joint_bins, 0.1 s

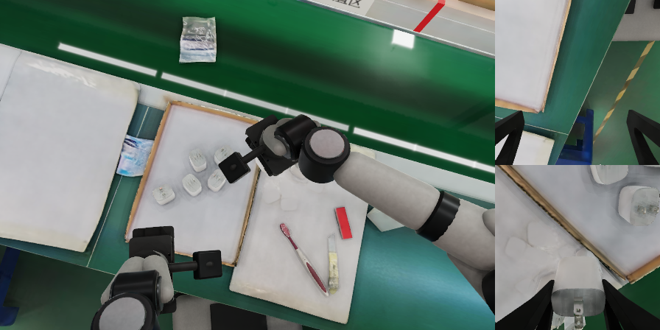R joints -60 24 -67 -84 -20 22 -76, 499 -44 134, 0 1 -100, 89 46 0, 40. L joints -53 73 -75 -141 -7 57 -57, 302 179 148, 0 0 -100, -100 1 0, 89. Camera 304 88 796, 26 -13 -96, -10 -99 11

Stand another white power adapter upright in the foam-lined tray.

127 126 127 128 125 116 127 0 128 128 128 128 128 128 128 252
